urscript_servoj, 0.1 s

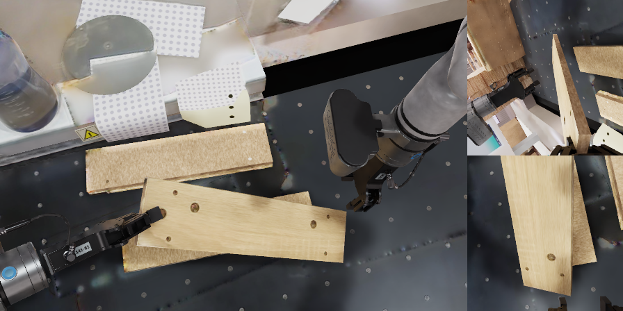R joints 58 49 -120 -94 -72 -92 154, 294 -216 170, -5 13 -99, 96 -25 -8, 44. L joints -17 -93 66 105 75 89 -13, 318 88 256, 26 -90 -35, 39 43 -82, 12. Camera 155 21 781, 38 -11 -92, -28 -96 0
servoj([1.0093, 0.8613, -2.0991, -1.6474, -1.2511, -1.6013, 2.6797]) # right
rq_move(73) # right
servoj([-0.2913, -1.6243, 1.1467, 1.8316, 1.3054, 1.5597, -0.2252]) # left
rq_move(205) # left

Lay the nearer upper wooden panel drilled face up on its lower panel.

servoj([1.0913, 0.8804, -2.0777, -1.5595, -1.1786, -1.6762, 2.6383]) # right
rq_move(69) # right
servoj([-0.4484, -1.4973, 1.1106, 1.8232, 1.2435, 1.6010, -0.2418]) # left
rq_move(255) # left
